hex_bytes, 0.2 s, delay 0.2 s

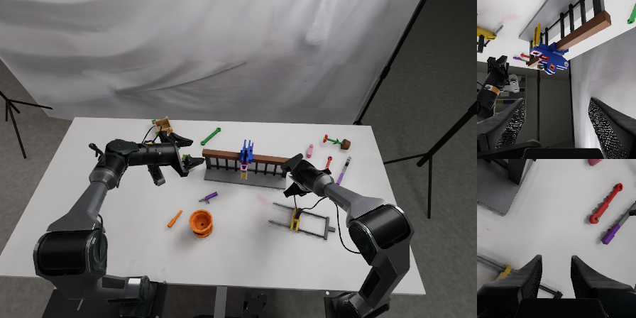R 243 816 452, 30 90 32, 86 -40 32, 33. L -137 640 474, 73 51 44, -51 -1 86, 74. Camera 910, 0 82 57, 100 0 0

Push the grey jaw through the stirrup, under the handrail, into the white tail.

8639A493183F818B43A9E800800800800800800423
